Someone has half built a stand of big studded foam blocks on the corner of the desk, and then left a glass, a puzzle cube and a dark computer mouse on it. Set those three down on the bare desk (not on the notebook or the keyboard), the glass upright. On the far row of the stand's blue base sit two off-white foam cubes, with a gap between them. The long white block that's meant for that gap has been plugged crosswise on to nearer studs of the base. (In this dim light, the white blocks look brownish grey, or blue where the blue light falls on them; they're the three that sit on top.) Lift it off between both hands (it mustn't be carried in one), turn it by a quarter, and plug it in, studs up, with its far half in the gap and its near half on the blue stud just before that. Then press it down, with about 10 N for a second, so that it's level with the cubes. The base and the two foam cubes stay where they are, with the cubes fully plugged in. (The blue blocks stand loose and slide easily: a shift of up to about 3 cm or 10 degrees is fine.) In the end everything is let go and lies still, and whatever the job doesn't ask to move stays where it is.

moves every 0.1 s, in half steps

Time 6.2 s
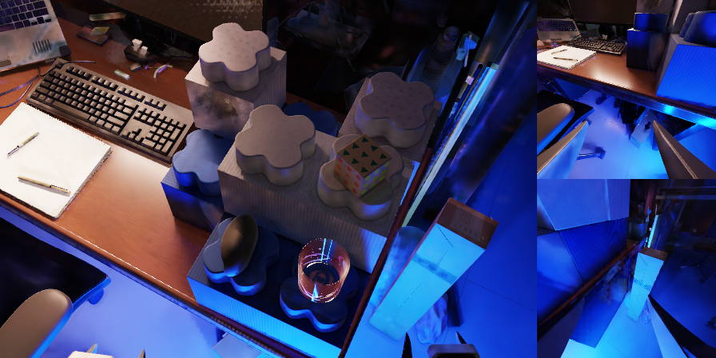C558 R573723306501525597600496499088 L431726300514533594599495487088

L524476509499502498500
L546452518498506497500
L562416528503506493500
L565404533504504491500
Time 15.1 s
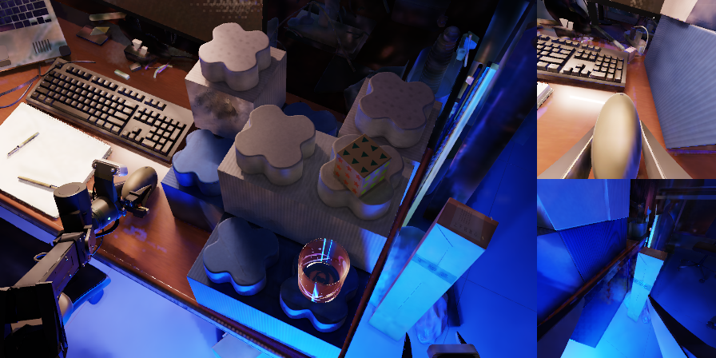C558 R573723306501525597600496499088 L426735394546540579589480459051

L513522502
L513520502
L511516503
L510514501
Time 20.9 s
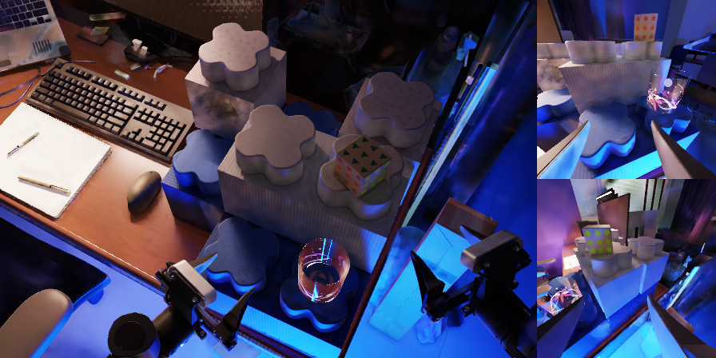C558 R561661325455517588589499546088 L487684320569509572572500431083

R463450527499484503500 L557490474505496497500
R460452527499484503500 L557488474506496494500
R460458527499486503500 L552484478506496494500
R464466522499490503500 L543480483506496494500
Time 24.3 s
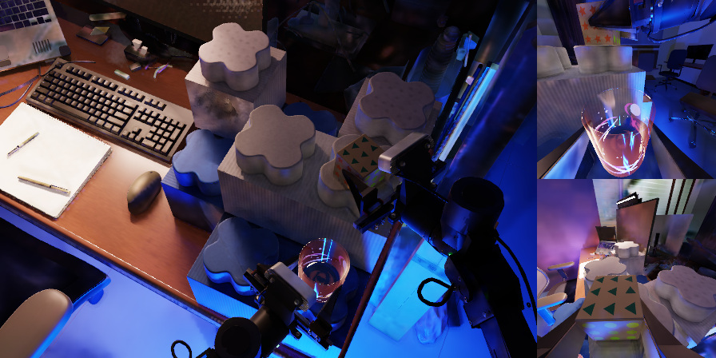C558 R533650351440517578579501561057 L520682320568504573573500431076

R502494499503500501486 L502498499500502500484
R502492499503500501486 L502498499500502500484
R502494499503500501486
R502464499 L498470492
R500436500 L493440488
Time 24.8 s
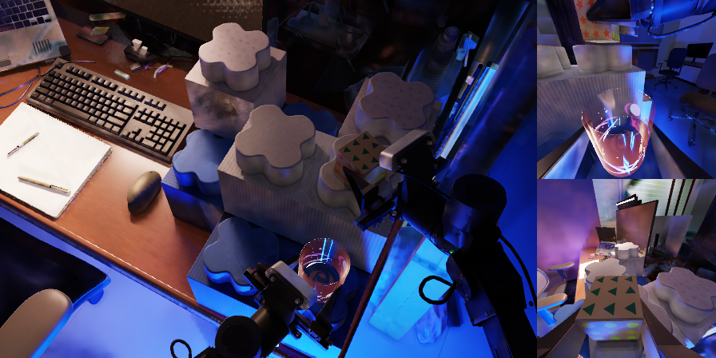C558 R534646351440515579580501561057 L520682320569507572573501431076

R500428500 L488424488
R500444500 L488412488506500494490
R498478501 L493440493506500494490
L495470496
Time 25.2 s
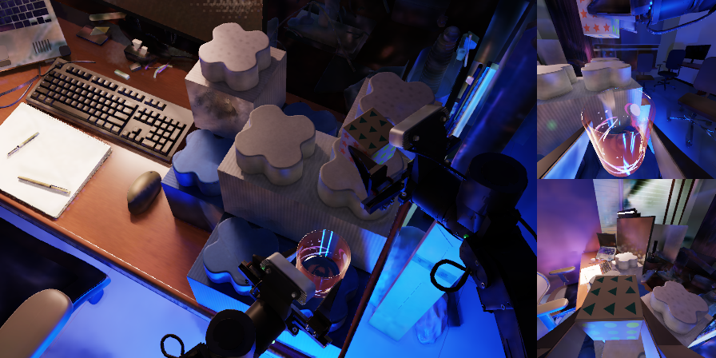C558 R534635351440514579580500561057 L519672319569506572572500431076

R498508501 L497484499
R497504499 L497482499
L497480499
L497480499
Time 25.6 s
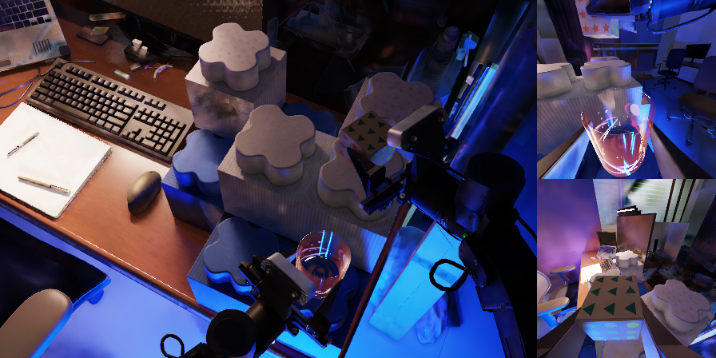C558 R533636351440515578579501561057 L519672319569507572572500431076

L497480499
L497482499
L497486499
L500492500
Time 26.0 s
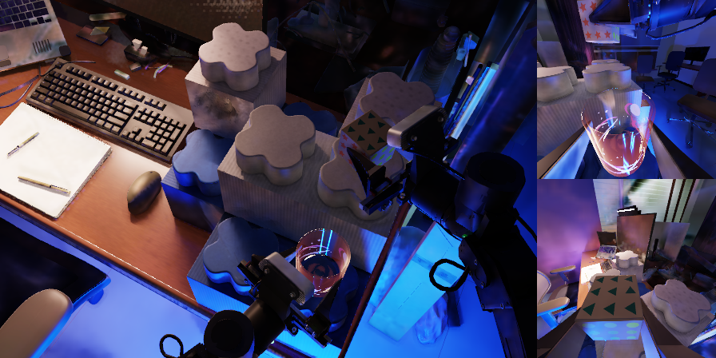C558 R533636351440515578579501561057 L519670319569504572572500431076

L500496500
hold
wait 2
L472502512
L447506525
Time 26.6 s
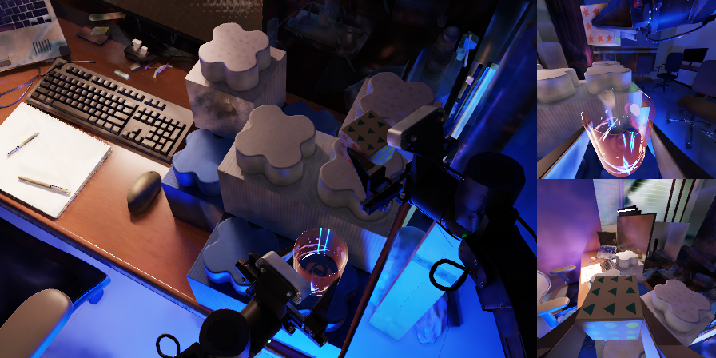C558 R533636351440515578579501561057 L518669319570503572572500430076

R489504493 L431512533
R477506486500502500490 L433518532497498502490
R458508474502504499490 L438518526
R448506469503506501490 L438518526
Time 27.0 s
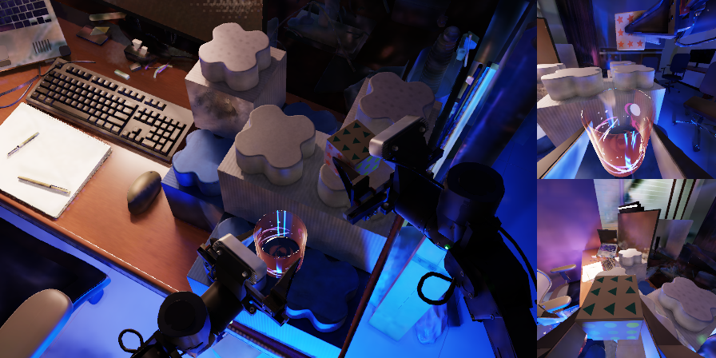C558 R527638348440517578580501560057 L502669327567502574574500433076

R443506465504506502490 L441522527498502504490
R444508466503508501490 L440522528
R443510469503510501490 L440520525
R445512471503510501490 L440518525
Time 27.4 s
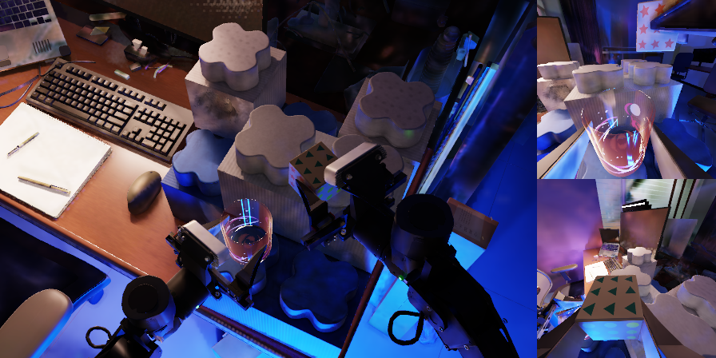C558 R514641340443517580581500558057 L489671333566503575575500434076

R444514478504510502490 L441520527
R444516481504510502490 L441520527498502501490
R442518489504510502490 L440516525
R440524494501510502490 L438516526498502501490
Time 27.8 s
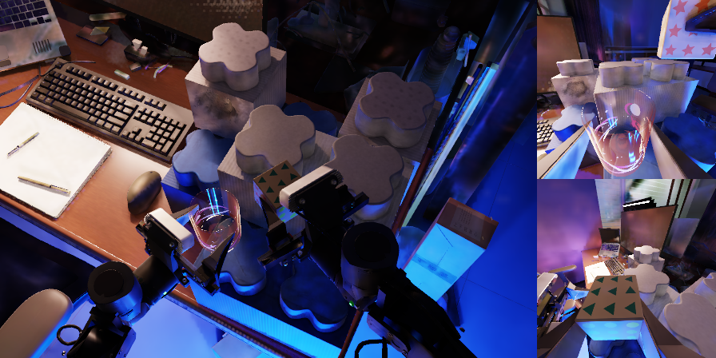C558 R501646336446516583584499555057 L476672339565503576576500435076

R439530500501510502490 L440518528
R440530502501508502490 L442524528496502500490
R442532509504508502490 L442526528
R443532514504508502490 L442524528497502499490
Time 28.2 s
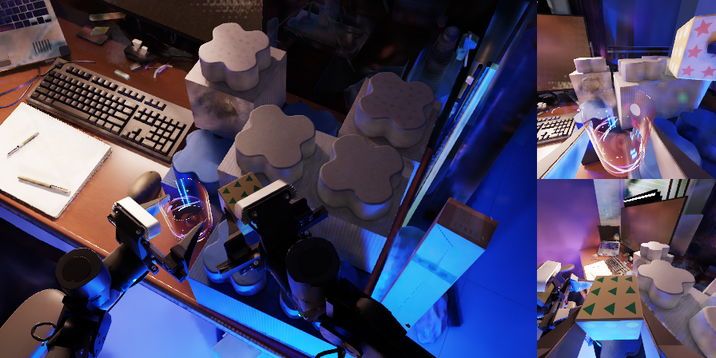C558 R489653336449517584586499552057 L463675345565503576576500435076

R443534518502510503490 L441524529
R446534519502508503490 L441524529497500499490
R447528521502508503490 L442524528
R447524521503508505490 L443524530
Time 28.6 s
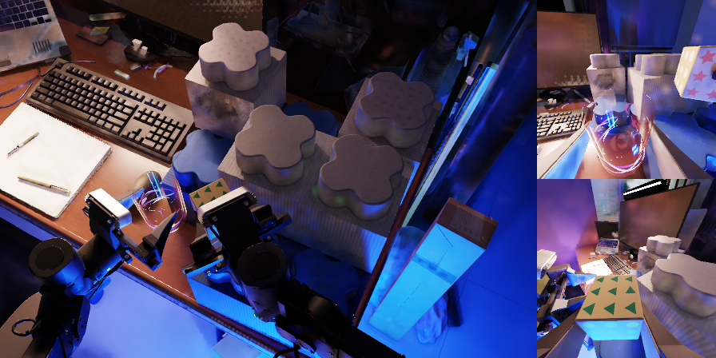C558 R477662340453518586588498548057 L451678351563503577577499437076

R445526522503508505490 L443528530
R445530522502508503490 L443532530497500499490
R447530521504508502490 L444534527
R447528521504508502490 L443534530
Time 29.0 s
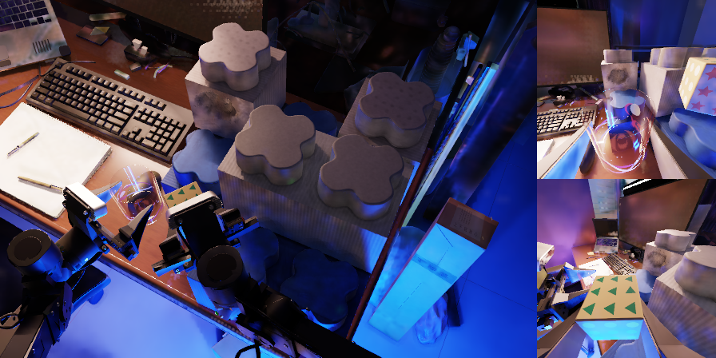C558 R465670344456517588589498545057 L439683357563503578578500437076

R447528521502508503490 L443536530497500499490
R447530521502508503490 L445538529
R447530521502508503490 L447540528
R447532521502508503490 L447542528496500498490
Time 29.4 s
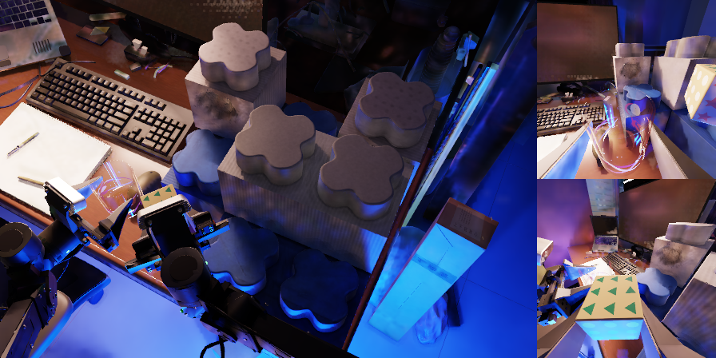C558 R454678348459517590591498542057 L428689363561503579579500439076

R447530521502508503490 L447544528
R447530521502508503490 L448546527
R450536519501506502490 L448546527496500498490
R452542518500506500490 L448548527
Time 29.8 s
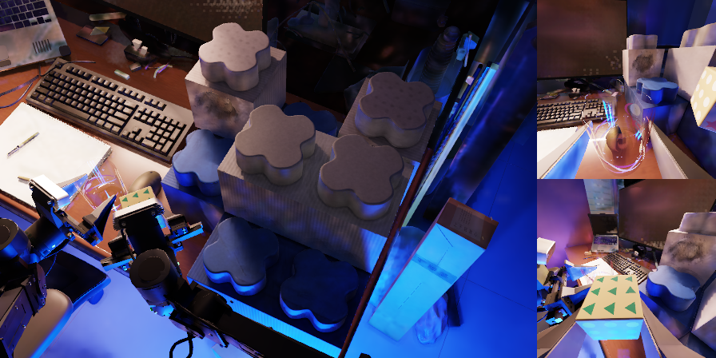C558 R442686352462516591592499539057 L418696369561502580580500439076

R458550519500506500490 L448548527496498498490
R462554519500506500490 L448550527
R470558516500506500490 L452556525
R474560516 L455560523
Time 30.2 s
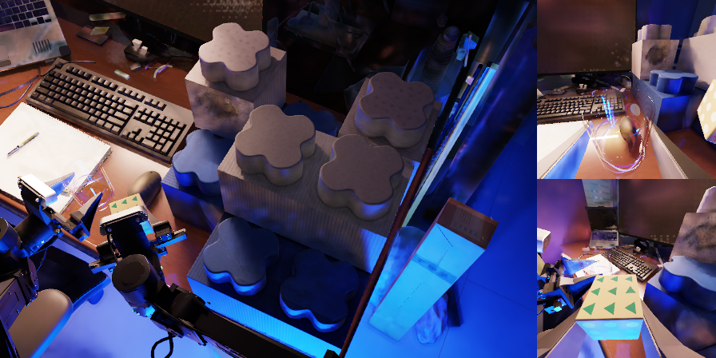C558 R434698355464517592593498536057 L408705375559502580581500441076

R483560515 L464568517494500499490
R491560515501504502490 L469572514
R499560514 L477576509
R504562514 L480578505
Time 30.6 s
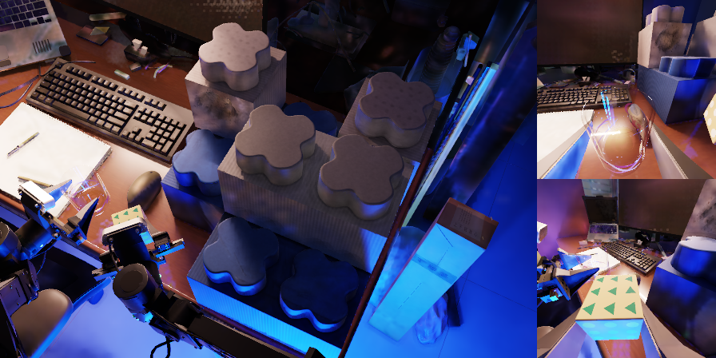C558 R432712357465518592593498536057 L402717378559502581581499441076

R507562515 L489574502
R506564513 L494568499
R505562511 L498552497
R502554508 L500538496
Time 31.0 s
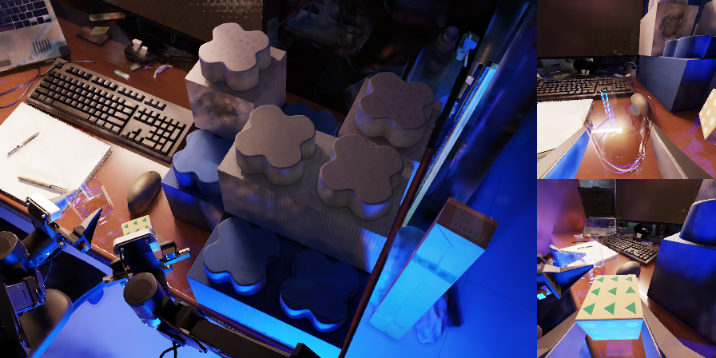C558 R433724358466517593594498535057 L401727379559502581581499441076

R501540506 L500528496
R500528504 L500524496
R502522503 L500524496495500496490
R502518503 L500522496495500496490
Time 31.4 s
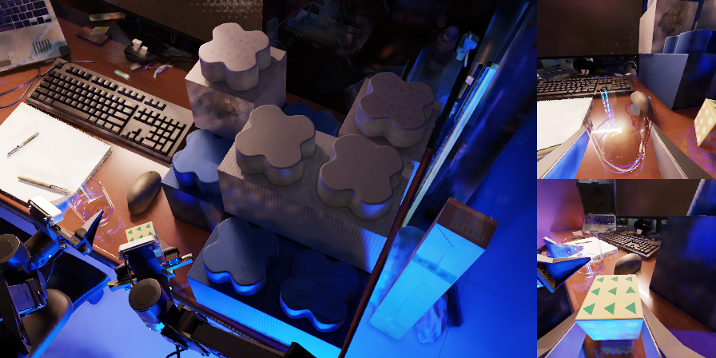C558 R433733359466517593594498534057 L401729379559502581581501441076

R502516503 L500520496493500497490
R502512503 L500518496493500497490
R501510502 L500520496493500497490
R501512502 L500520496493500497490
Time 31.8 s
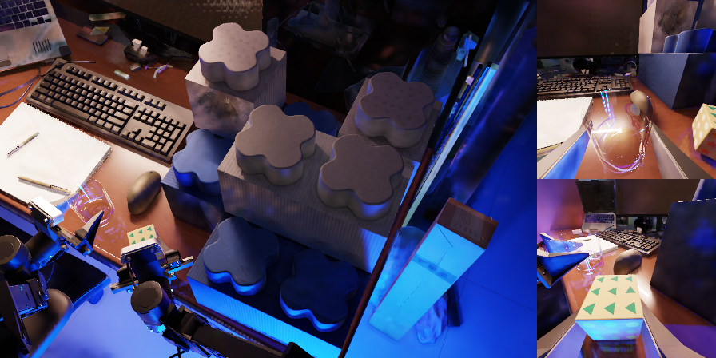C558 R433736359466517593594498534057 L401730379559502581581500441076

R501512502 L500518496493500497490
R502510503 L500516496493500497490
R502502503503500501519 L500516496493500497514
R502498503503500501519 L500516496493500497512
